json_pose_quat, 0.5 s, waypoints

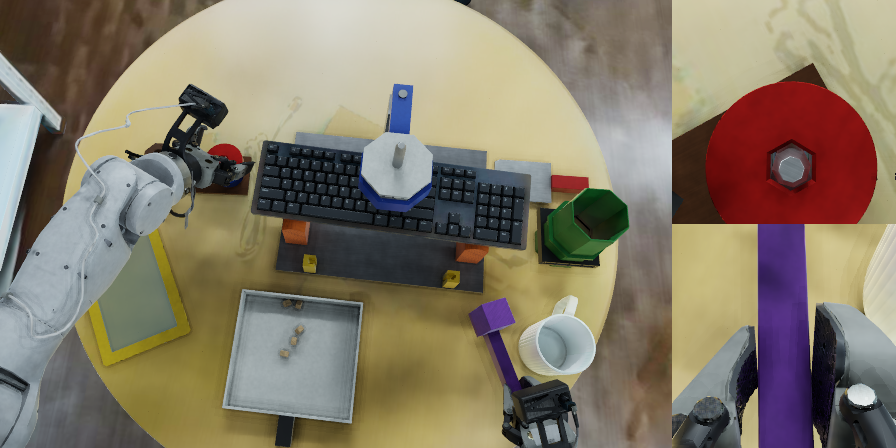R 284 -245 59, 75 34 -57, 41 -91 0, 22. L 598 276 70, 65 -26 -71, -38 -93 0, 91. Camera 221 22 918, 31 5 -95, 16 -99 0
{"right": {"position": [0.284, -0.245, 0.059], "rotation": [0.096, -0.867, -0.188, -0.452], "gripper": 0.022}, "left": {"position": [0.598, 0.276, 0.070], "rotation": [0.072, 0.907, -0.178, 0.375], "gripper": 0.091}}

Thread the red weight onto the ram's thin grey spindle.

{"right": {"gripper": 0.000}, "left": {"position": [0.600, 0.274, 0.065], "rotation": [0.072, 0.906, -0.178, 0.377], "gripper": 0.038}}
